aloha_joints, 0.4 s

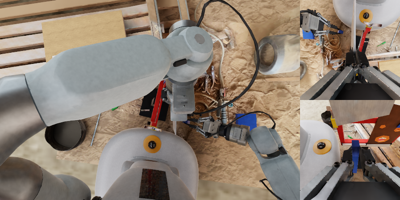R joints -98 21 43 126 31 -8 -54, 249 -127 436, 9 82 -57, 99 -11 0, 14. L joints 93 81 -80 -100 -60 -29 66, 298 -46 629, -25 -12 -96, -13 99 -8, 4. Camera 258 37 1233, 8 1 -100, 13 -99 0
[1.623, 1.410, -1.397, -1.744, -1.054, -0.507, 1.158, 0.04, -1.704, 0.374, 0.757, 2.198, 0.541, -0.144, -0.951, 0.15]

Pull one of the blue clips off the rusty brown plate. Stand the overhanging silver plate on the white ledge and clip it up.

[1.843, 1.496, -1.471, -1.625, -0.958, -0.495, 1.241, 0.00, -1.704, 0.374, 0.757, 2.198, 0.541, -0.144, -0.951, 0.00]
